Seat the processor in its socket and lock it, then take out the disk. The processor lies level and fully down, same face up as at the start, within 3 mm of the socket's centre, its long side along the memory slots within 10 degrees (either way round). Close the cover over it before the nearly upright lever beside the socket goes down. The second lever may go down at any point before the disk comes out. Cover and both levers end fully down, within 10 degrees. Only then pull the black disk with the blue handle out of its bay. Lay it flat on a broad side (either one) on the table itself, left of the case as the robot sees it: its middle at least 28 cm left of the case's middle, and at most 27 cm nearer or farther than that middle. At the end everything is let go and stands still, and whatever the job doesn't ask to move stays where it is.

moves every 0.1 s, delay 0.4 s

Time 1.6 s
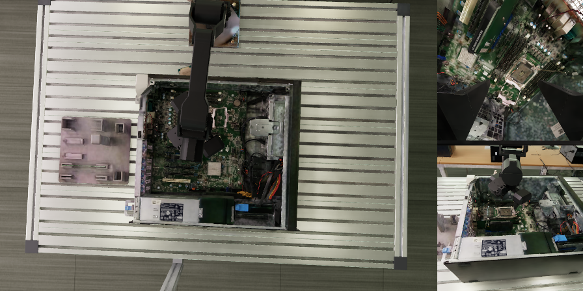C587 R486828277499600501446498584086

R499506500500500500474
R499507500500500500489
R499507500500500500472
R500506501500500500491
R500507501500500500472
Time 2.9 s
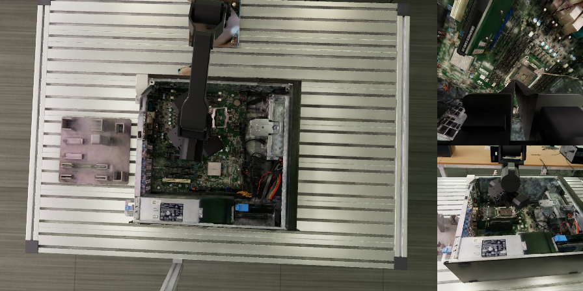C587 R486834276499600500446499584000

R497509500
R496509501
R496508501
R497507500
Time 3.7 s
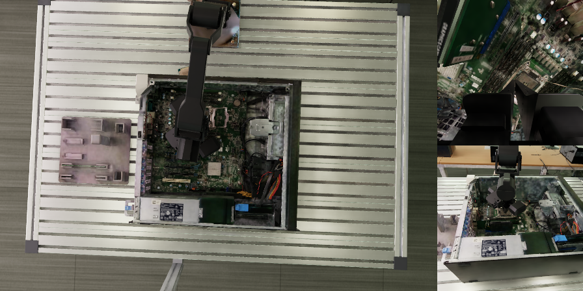C587 R483842277499600500446499584000

R500504500
R500504500
R499504500
R499505500
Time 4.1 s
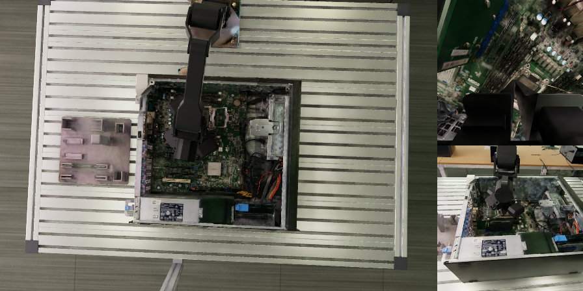C587 R482844277499600501446499584000

R500505500
R499505501
R500505501
R499505501
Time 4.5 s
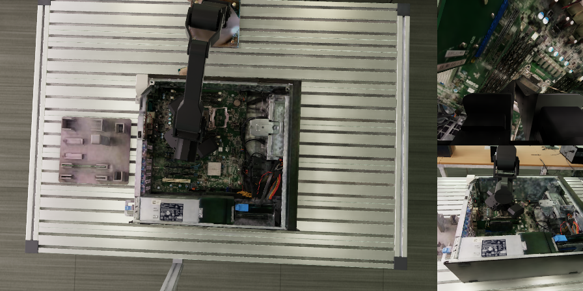C587 R482845277499600500446499584000

R499505500
R499504500
hold
hold
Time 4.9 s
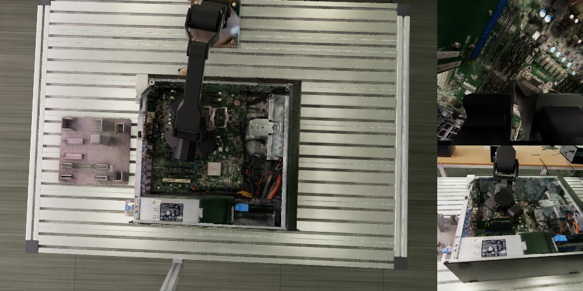C587 R482847277499600500446499584000

hold
hold
R501496499500502500500
R501481498499508498500
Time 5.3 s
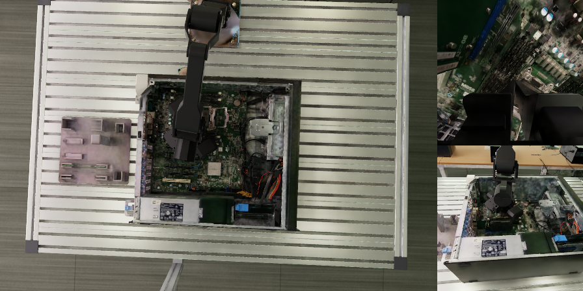C587 R481848277499600500446499584000

R502463497498515497500
R504446497497520496500
R505438502498523494500
R506436507498524494500
R507441512498522494500
R506452513499518495500
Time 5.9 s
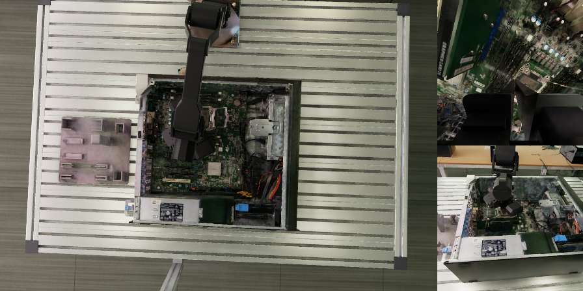C587 R482839275501600499458502591000

R505470509499511497500
R502487504499505499500
R500497501
hold
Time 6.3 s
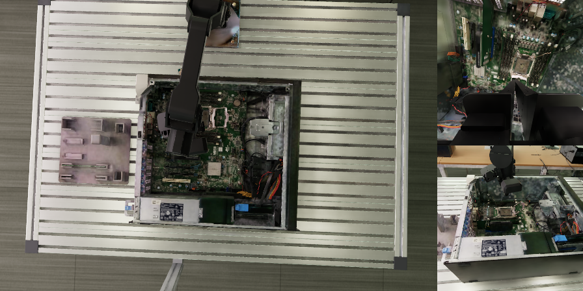C587 R484817277507600496486505599000

hold
hold
R497497505500504499500
R487492519499514497500
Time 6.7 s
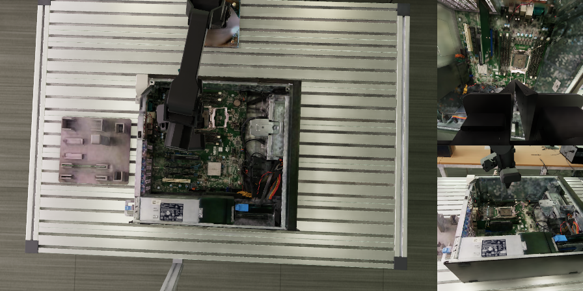C587 R485810280509599494496506600000

R477487537498528493500
R474485553496539491500
R478487562495546489500
R486492565495548487500
R495497560494547487500
R502502550494542488500
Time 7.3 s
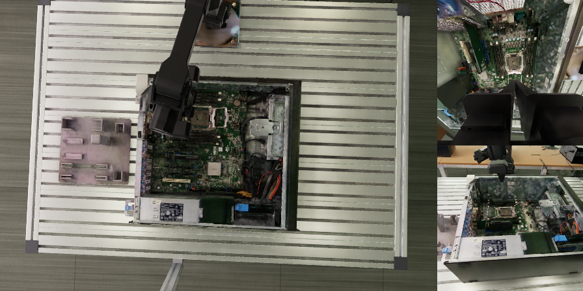C587 R479806290512599489522508597000

R506505536496533491500
R505504521497520494500
R502502509499508498500
R500501502
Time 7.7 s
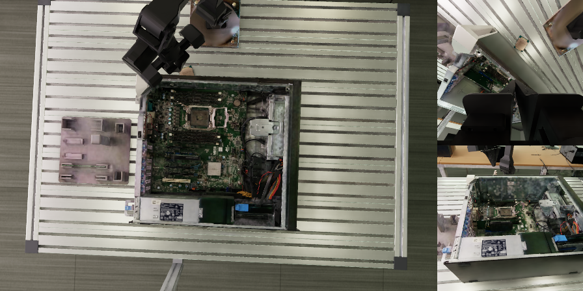C587 R474803314515595472578505562000

hold
hold
hold
R499504499
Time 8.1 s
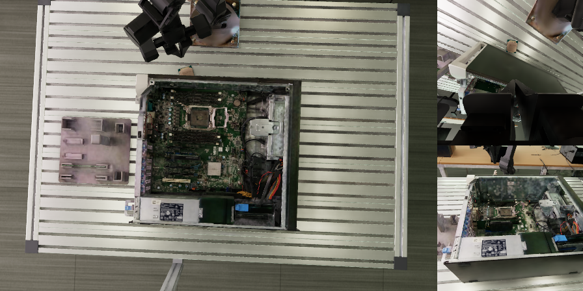C587 R475804321514593466591502541000

R496515496500502500500
R494532494501503499500
R493546493501504499500
R495553493501505499500
R498558496501505499500
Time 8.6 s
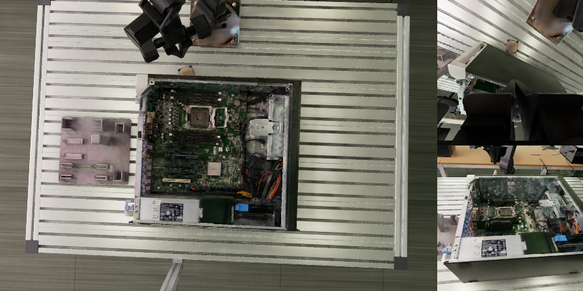C587 R475805321513593466591502541000

R502556500501505499500
R505551503501505499500
R505539504500504500500
R500500500500500500500
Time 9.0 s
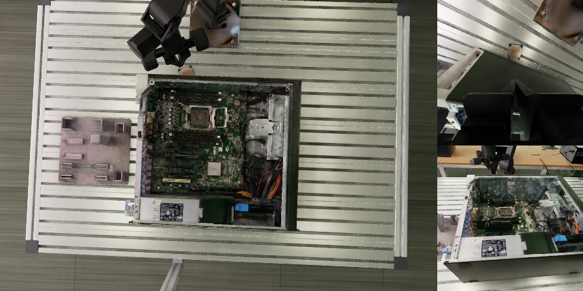C587 R473823319512593466594500535000

R500500500500500500500
R506514506503501496500
R500506499
R501504500
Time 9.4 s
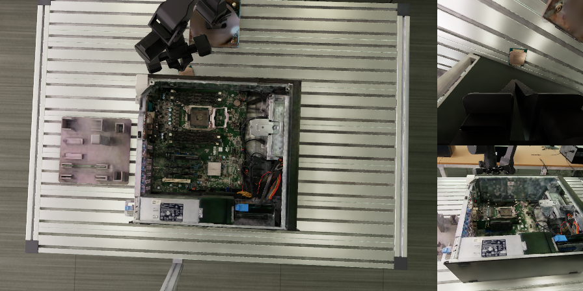C587 R472831317508593463594505533000

hold
R499497499
hold
hold
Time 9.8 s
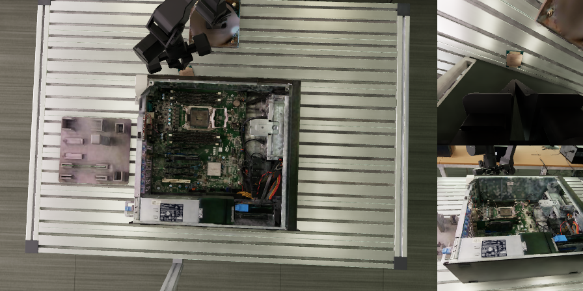C587 R474833319512594467594499533000

R501511501500501500500
R504532506500503500500
R506538508501504500500
R504522506
R501505502
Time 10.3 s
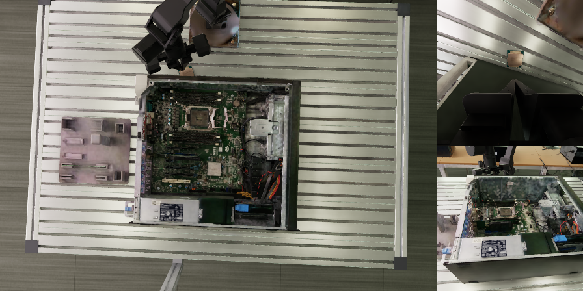C587 R473834319512594467595499532000

hold
hold
hold
R500503500500500500514
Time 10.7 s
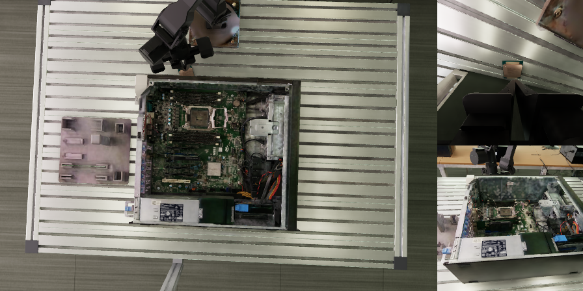C587 R475844321511594467596499529000

R500506499500500500514
R500508499500500500526
R500507499500500500510
R501508499500500499520
R500508499500500499511
